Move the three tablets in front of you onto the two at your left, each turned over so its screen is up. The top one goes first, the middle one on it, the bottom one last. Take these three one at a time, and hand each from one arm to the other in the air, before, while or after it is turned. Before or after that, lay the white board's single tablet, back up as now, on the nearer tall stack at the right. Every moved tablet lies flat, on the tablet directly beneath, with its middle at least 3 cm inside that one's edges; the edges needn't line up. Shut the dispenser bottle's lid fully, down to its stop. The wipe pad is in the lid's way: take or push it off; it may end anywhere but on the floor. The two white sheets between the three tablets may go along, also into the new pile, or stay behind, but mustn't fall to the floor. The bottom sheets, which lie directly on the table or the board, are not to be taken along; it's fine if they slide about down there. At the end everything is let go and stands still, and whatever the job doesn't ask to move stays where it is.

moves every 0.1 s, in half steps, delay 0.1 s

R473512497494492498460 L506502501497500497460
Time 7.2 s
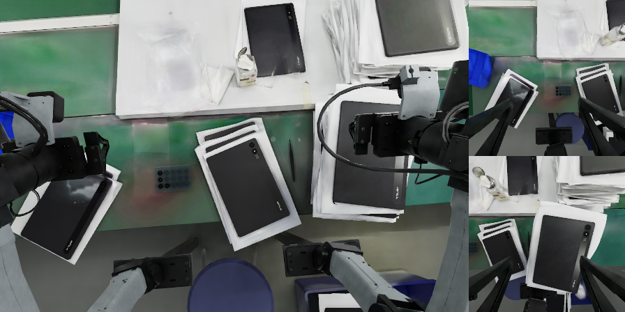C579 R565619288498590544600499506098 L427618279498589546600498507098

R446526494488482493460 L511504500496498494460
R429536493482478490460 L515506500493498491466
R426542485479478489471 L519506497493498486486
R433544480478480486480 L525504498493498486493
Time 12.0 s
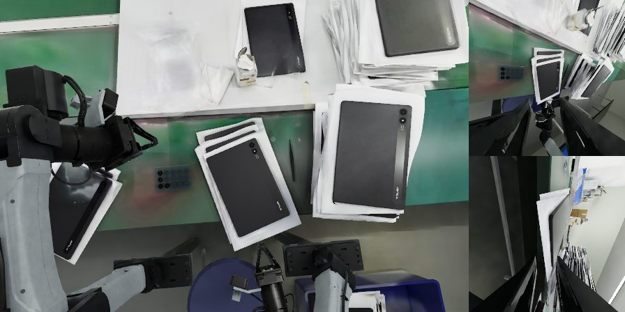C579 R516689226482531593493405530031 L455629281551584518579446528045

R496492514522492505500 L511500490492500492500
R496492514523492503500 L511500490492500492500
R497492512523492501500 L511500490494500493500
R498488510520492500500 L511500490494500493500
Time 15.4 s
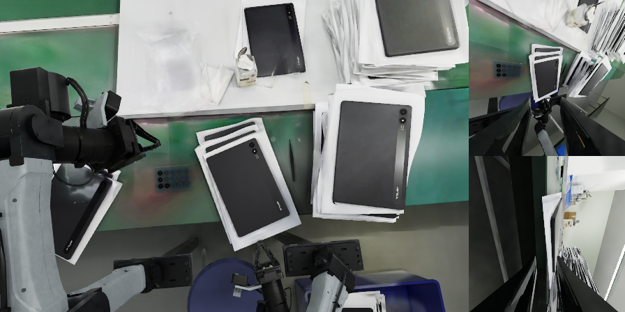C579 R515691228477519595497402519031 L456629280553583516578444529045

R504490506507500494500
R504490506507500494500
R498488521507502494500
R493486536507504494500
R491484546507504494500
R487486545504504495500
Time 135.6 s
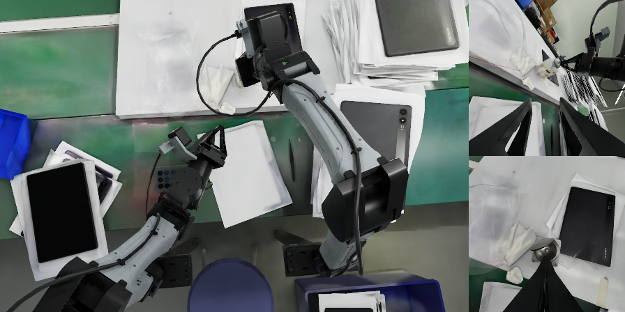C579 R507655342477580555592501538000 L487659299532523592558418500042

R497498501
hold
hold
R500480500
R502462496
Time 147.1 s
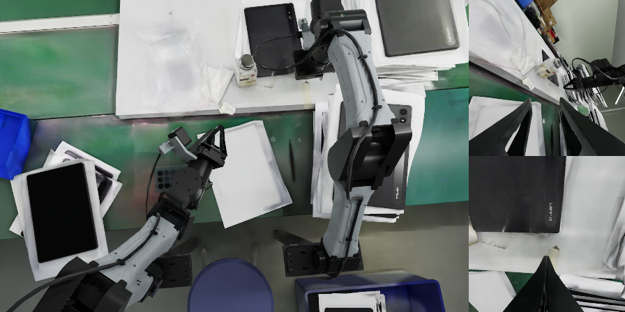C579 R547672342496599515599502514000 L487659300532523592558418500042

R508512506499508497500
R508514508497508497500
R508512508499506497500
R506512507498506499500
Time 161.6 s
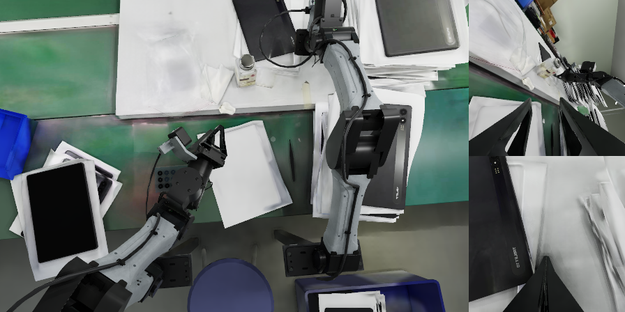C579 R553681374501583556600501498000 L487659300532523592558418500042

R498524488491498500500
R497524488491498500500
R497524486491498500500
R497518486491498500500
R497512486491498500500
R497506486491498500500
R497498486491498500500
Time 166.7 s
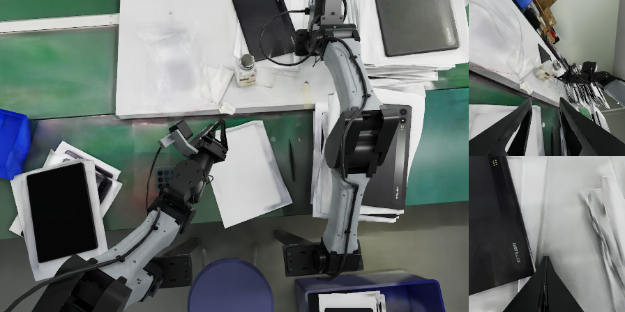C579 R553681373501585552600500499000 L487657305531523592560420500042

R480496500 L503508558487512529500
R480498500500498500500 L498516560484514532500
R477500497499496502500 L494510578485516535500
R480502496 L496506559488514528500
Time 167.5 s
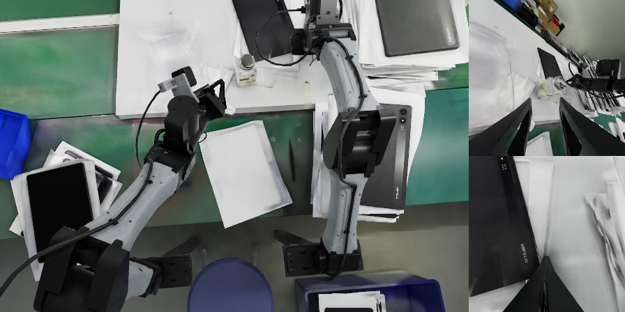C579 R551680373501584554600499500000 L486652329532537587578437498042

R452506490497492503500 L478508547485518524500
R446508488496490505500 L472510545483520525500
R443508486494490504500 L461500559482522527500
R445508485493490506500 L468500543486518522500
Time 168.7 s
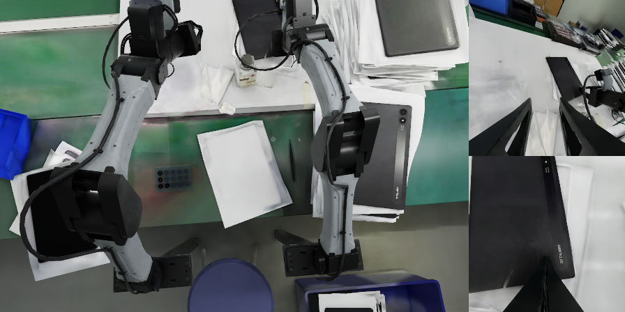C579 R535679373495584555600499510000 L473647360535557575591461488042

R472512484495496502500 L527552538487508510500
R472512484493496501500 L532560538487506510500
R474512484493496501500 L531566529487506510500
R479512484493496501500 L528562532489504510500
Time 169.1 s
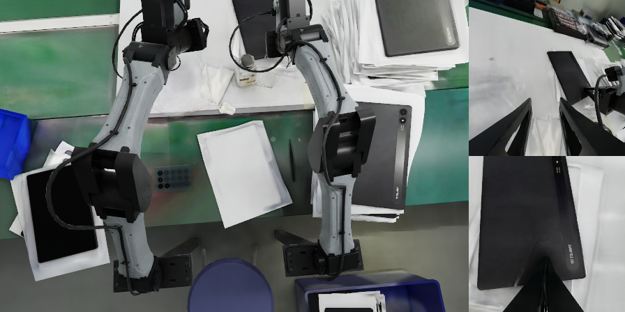C579 R531679372494584554599499513000 L477655368535562570592463486042

R484512487493498501500 L516550518490502509500
R488512486493498501500 L512546512491502507500
R490512487493498501500 L511540509491502507500
R490512487493498501500 L514536513493502506500
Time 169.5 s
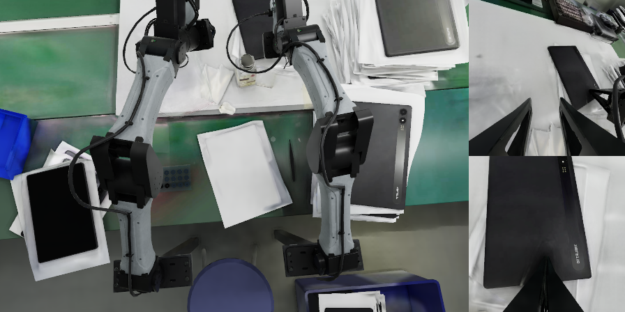C579 R529679372493584554599499514000 L480661371534565568593465487042

R488510486495498502500 L514538508493502506500
R488512486493498501500 L512540503491502505500
R487512486493498501500 L512538503493502506500
R488512486494498499500 L510532507493502506500
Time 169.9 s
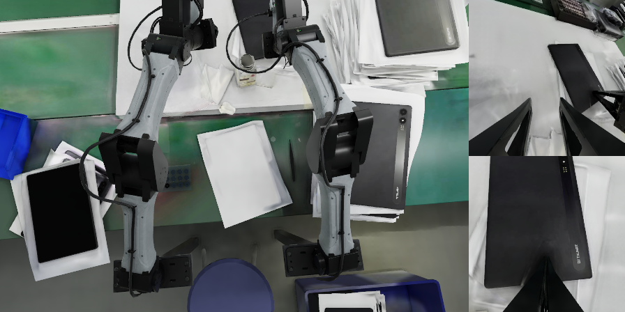C579 R529679372493584554599499514000 L481664373534567566593466487042

R490512487494498499500 L509532504493502506500
R492512488 L509532504494502504500
R495512487 L507530499494502504500
R497512488 L505526498494502504500
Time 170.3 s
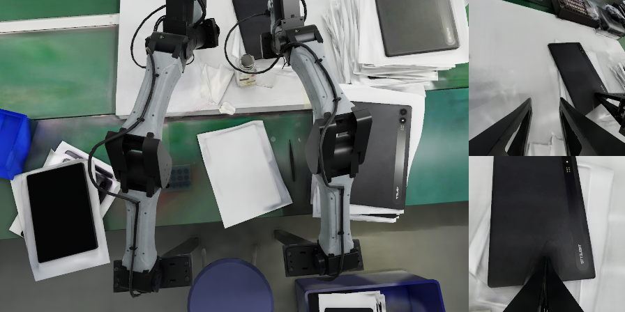C579 R528679372492584554599499515000 L482666374533568566594467487042

R497512488 L505520498
R497512488 L505516498
R497512488 L503516497
R497512488 L503518497
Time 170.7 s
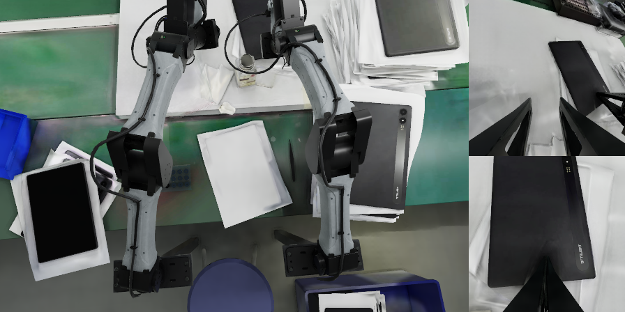C579 R528679372492584554599499515000 L482667374533568565594468487042

R497512488 L503516497
R497510488 L505516498
R497512488 L505516498
R497512488 L505516498
R497512488 L505516498
R497512488 L504516500
R497512488 L505516498
R497512488 L503516499
R497512488 L503518497
R497512488 L503518497
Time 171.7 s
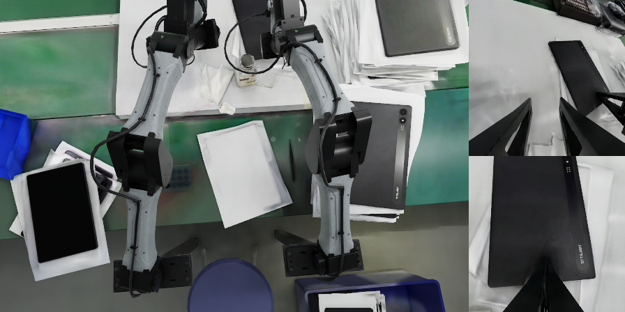C579 R528679372492584554599499515000 L482667374533568565594468486042

R497510488 L505518498
R498510488 L503518497
R498510488 L503518497
R497510488 L503518497
R498510488 L503518497
R497510488 L503518497
R498510488 L503518497
R498510488 L503518497
R498510488 L503518497
R512494492 L503518497
R527478494495500502500 L503518497
R548474495494496504500 L503516497
R564468504497494507500 L503518497
R585470511500494509500 L503516499
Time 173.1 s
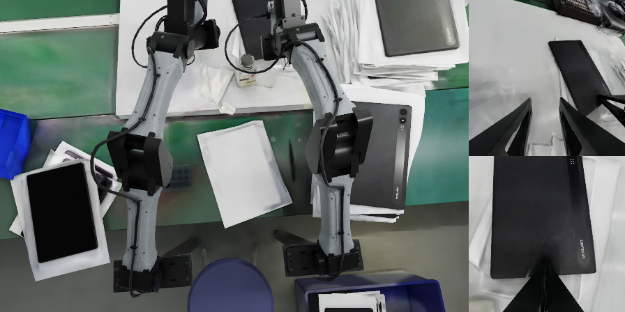C579 R529679369490586550599501517000 L483667374533569565594468486042

R594470515502494510500 L503512499
R570472515505492509500 L501510498
R551474513508490508500 L501506498
R538478514508490508500 L503504499
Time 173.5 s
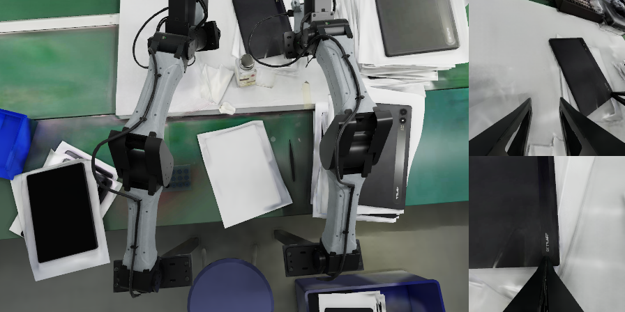C579 R542679369487588546598506517000 L483669374533569564594468487042

R532482516508490508500 L502504501
R526482516508492508500 L500504500
R527488518508494506500 L502504501
R528494516507498503500 L503504499
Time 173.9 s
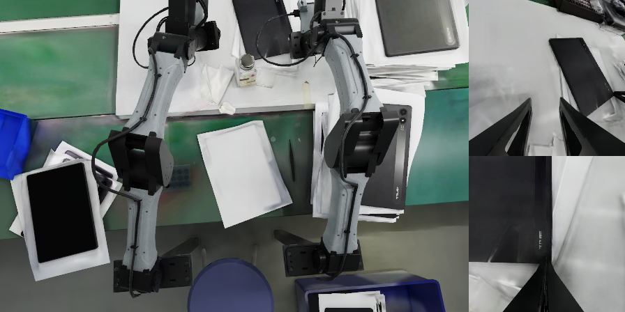C579 R545679369482587545597509522000 L483669374533569564594468487042

R525498517507498503500
R521498516507498503500 L502504501
R519504517508500501500 L502504501
R521510518508500501500
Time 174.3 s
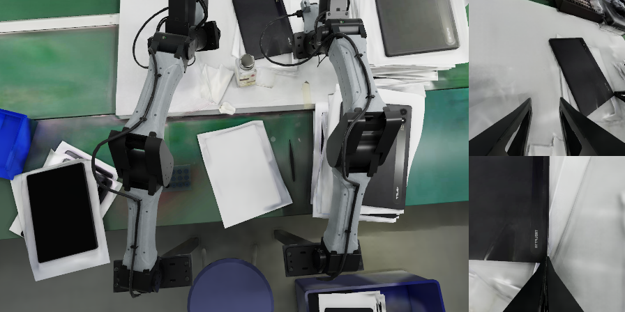C579 R546679369480587545597510523000 L483669374533569564594468487042

R520514515508500501500 L502504501
R519512512 L503504499
R518512508 L501504498
R519512502 L501504498
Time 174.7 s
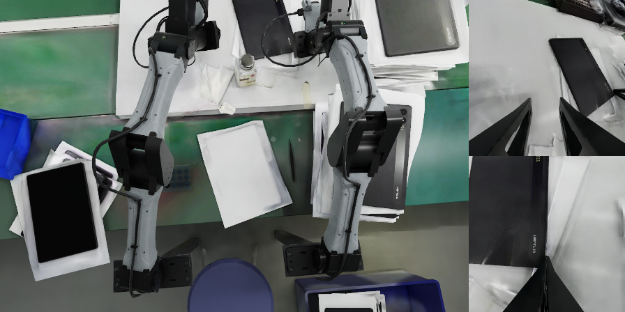C579 R546679371479585548596511524000 L483669374533569564594468487042

R517512501 L501504498
R517512501 L501504498
R519512502 L501504498
R518512499
R518512499 L501504498
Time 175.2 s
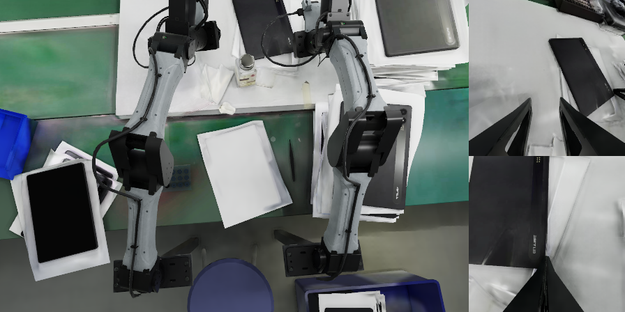C579 R546679371478585548596511524000 L483669374533569564594468486042

R518512499 L501504498
R520512500 L501504498
R518512499 L501504498
R518512499 L501504498
R518512499 L501504498
R518512499 L501504498
R518512499 L501504498
R520512500 L501504498
R518512499 L501504498
R518512499 L501504498
R518512499 L501504498
R518512499
R518512499 L501504498
R518512499
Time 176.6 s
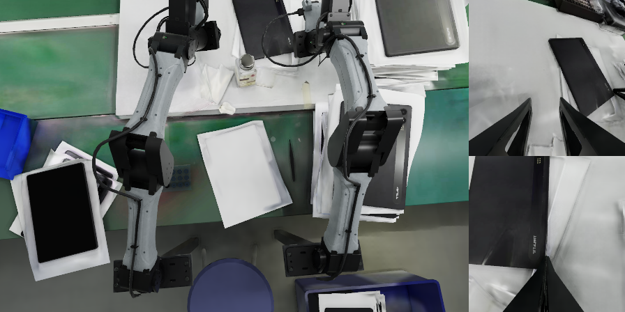C579 R546679371477584549596512525000 L483669374533569564594468486042

R516512498
R516512498
R516512498 L498504499
R522506499497504497500 L498504499
R527500499497506497500
R527504499497506497500
R527510499497506497500
R525510498497506497500
R525510498497506497500
R525510498497506497500
R525510498497506497500
R524510500497506497500
R522508499497504497500
R512506498
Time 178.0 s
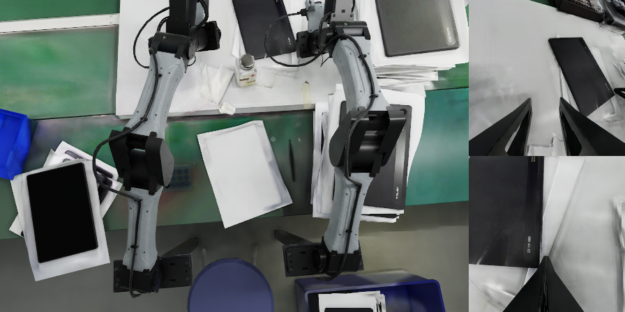C579 R550680371479585548597511523000 L483669374533570564594469486042

R496494505
R489494504
R491494505
R489494504
R489494504
R491494505
R491494505
R489494504
R491494505
R491494505
R489494504
R489494504
R491494505
R491494505
R489494504
R491494505
R491494505
R489494504
R491492507
R490490509
R490490509
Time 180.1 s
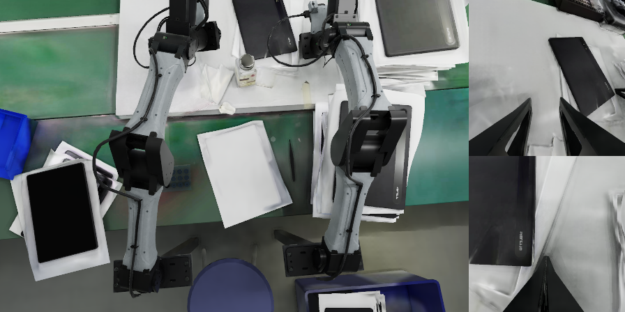C579 R551681371480586547597511522000 L483669374533570564594469486042

R490490509
R490490509
R490490509
R492490509
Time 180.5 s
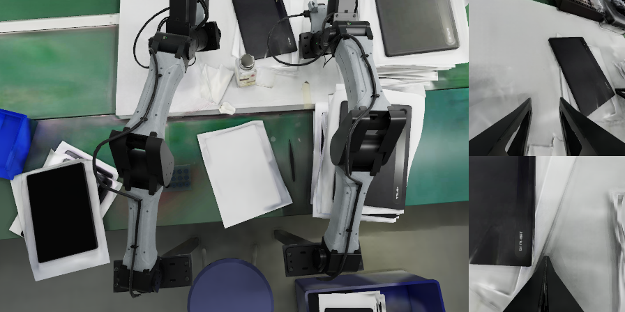C579 R551681371480586547597511522000 L483669374533570564594469486042

R494490508
R497490507
R496490505
R496490505
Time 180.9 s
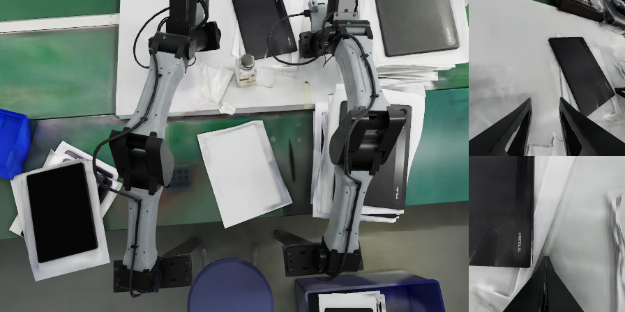C579 R551681371480586547597510522000 L483669374533570564594469486042

R496490505
R496490505
R496490505
R498490506
R498492506
R498490506
R498490506
R498492506
R498490506
R498490506
R498490506
R498490506
R498490506
R498490506
R498490506
R498490506
R498492506
R498494506
R498494506
R498494506
R498494506
R498494506
R498494506
R498494506
R498494506
R498494504
R498494504
R498494504
R497496503
R497496503
R497496503
R497496501
R497496501
R497496501
R497496501
R497496501
R497496501
R497496501
R497496501
R497496501
R497496501
R497496501
R497496501
R489500500
R480504500502498501500
R472504499502496501500
R467504496
R466502494499496502500
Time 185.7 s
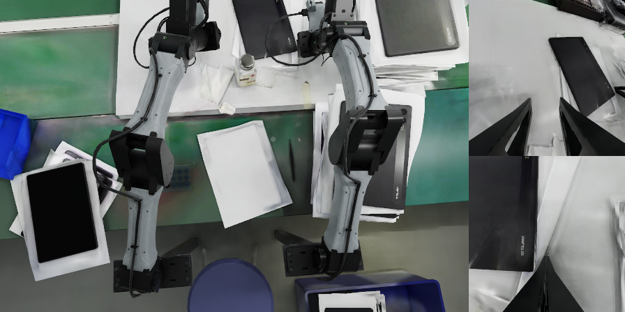C579 R549681372480585548597510523000 L483669374533570564594469486042

R465502491
R465502489495504507500
R457502488493508510500
R447502486491512516500
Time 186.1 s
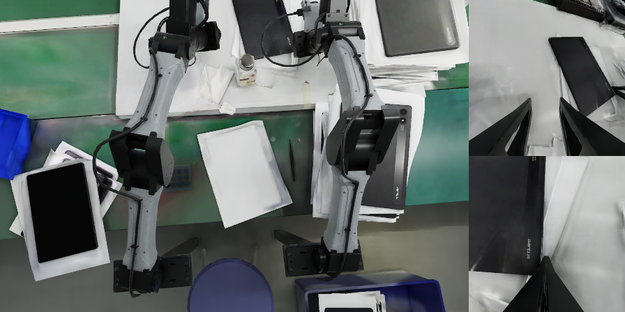C579 R547681373480585549597509523000 L483669374533570564594469486042

R439502485490514518500
R435502483489514519500
R438502482489516519500
R439502480487516520500
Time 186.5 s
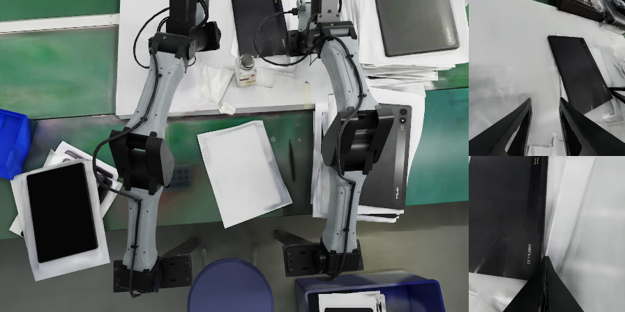C579 R541681372479585549598515516000 L483669374533570564594469486042

R442502479487516520500
R442502479487516520500
R442502479487514520500
R446502479488510517500
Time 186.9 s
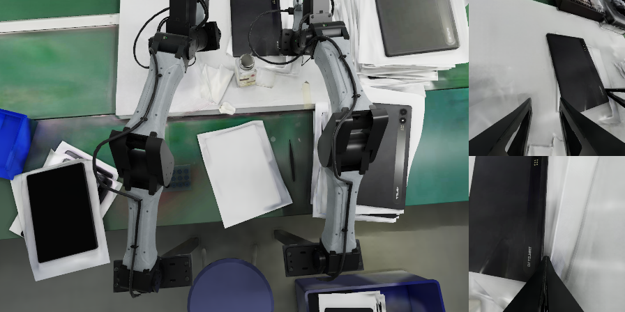C579 R537681372479585548598520508000 L483669374533570564594469486042

R450502479488508517500
R452502479489506515500
R454502480489506515500
R452502479489506515500
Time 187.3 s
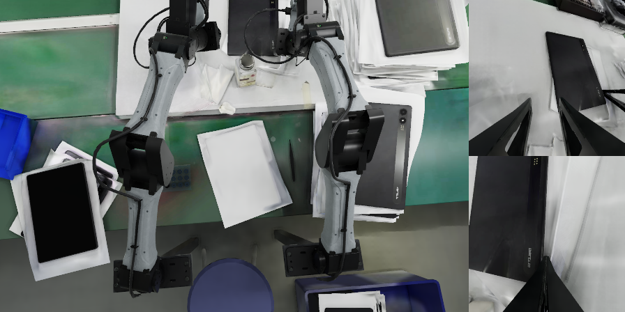C579 R533681372478585548597525502000 L483669374533570564594469486042

R452502479489504515500
R459502480491502511500
R465502480492500509500
R469502482493500510500
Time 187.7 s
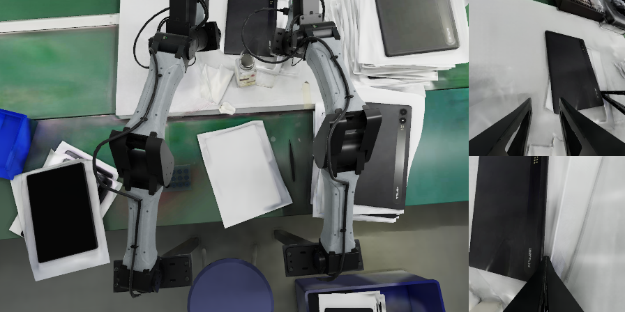C579 R531681371477585547596527499000 L483669374533570564594469486042

R470502483494498508500
R470502483494498508500
R470502483494496508500
R470502483494496508500
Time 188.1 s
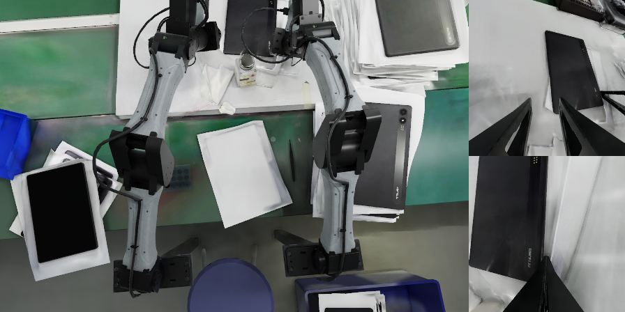C579 R531681371477585547596527498000 L483669374533570564594469486042

R470502483494496508500
R470502483494496508500
R470502483494496508500
R473502482493496506500
R475502483493496506500
R481502483494498504500
R488502486495498502500
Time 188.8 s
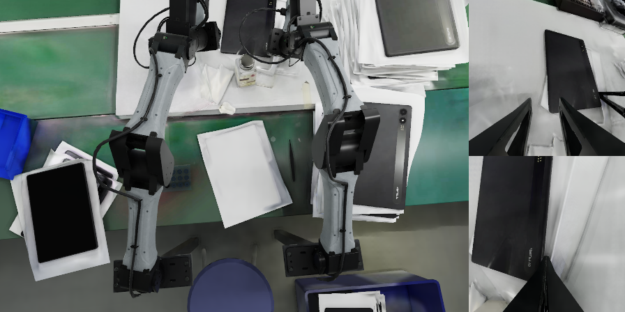C579 R528681371474584547596530499000 L483669374533570564594469486042

R497502488
R497502488
R497502488
R499500493
R501498498
R503494503
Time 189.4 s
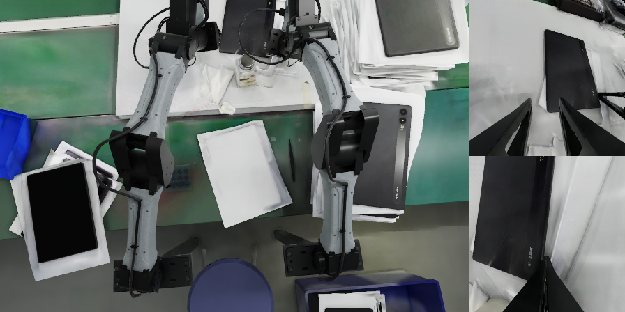C579 R528681370473585546595530499000 L483669374533570564594469486042

R508492512
R509494515
R510498511
R514498508
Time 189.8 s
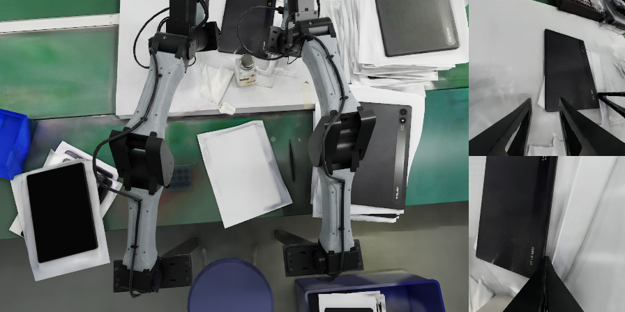C579 R527680370473586544595531499000 L483669374533570564594469486042

R513498510
R513500510
R513498510
R513500510
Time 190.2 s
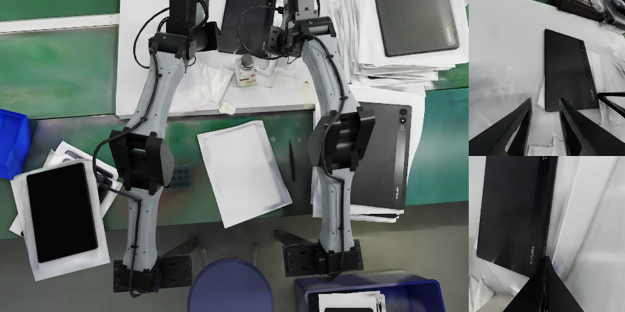C579 R527680370473586544595531499000 L483669374533570564594469486042

R513498510
R513500510
R513500510
R513500510
R513500510
R513500510
R513500510
R513500510
R513500510
R514498508
R512498507
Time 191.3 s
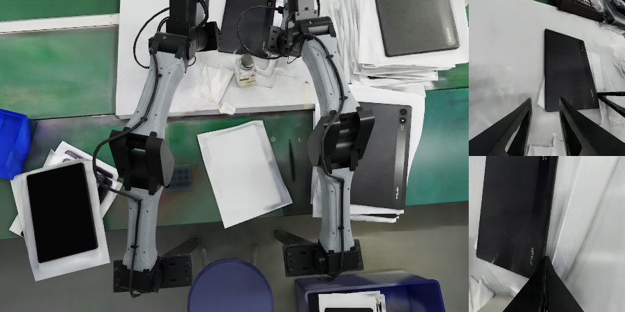C579 R527680371472586544595531499000 L483669374533570564594469486042

R512498507
R512498507
R512498507
R512498507
R512498507
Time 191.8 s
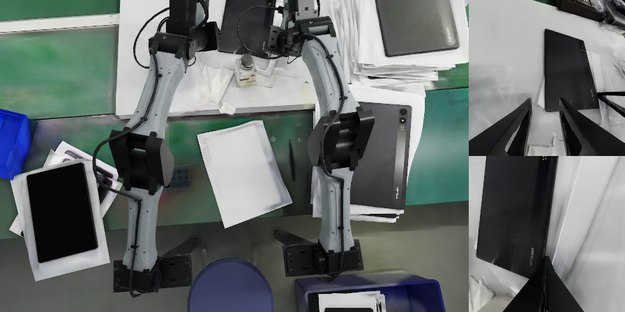C579 R527680371472586544595531499000 L483669374533570564594469486042

R512498507
R513498506
R513498506
R506500502
R499502497503500499500
R493502497
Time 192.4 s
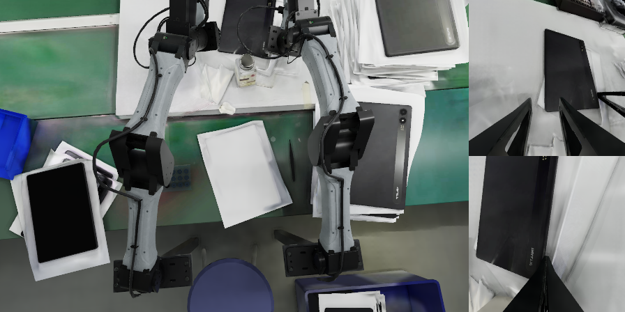C579 R527681371472586544595531499000 L483669374533570564594469486042

R487496494503498499500
R487496494
R481498494501496498500
R475496493
